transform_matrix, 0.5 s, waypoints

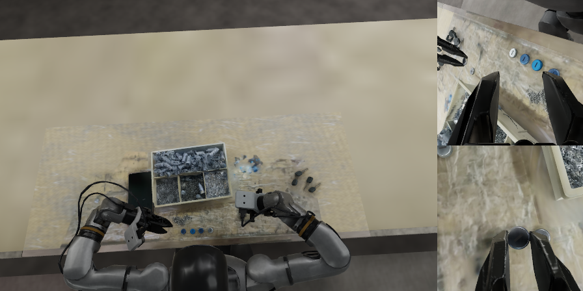R 197 -114 40, 5 55 -83, 99 -15 -4, 16. L 144 122 104, -31 -80 -51, -40 60 -69, 31. Camera 76 -38 951, 35 -1 -94, -7 -100 -1
right matrix: 0.150 0.988 0.048 0.197 0.822 -0.151 0.549 -0.114 0.550 -0.043 -0.834 0.040; gripper: 0.016
left matrix: -0.861 -0.404 -0.310 0.144 0.007 0.598 -0.801 0.122 0.509 -0.692 -0.512 0.104; gripper: 0.031

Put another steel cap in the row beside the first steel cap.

right matrix: -0.068 0.995 -0.072 0.153 0.794 0.098 0.600 -0.083 0.604 -0.016 -0.797 0.035; gripper: 0.002
left matrix: -0.861 -0.404 -0.310 0.144 0.008 0.599 -0.801 0.122 0.509 -0.692 -0.512 0.104
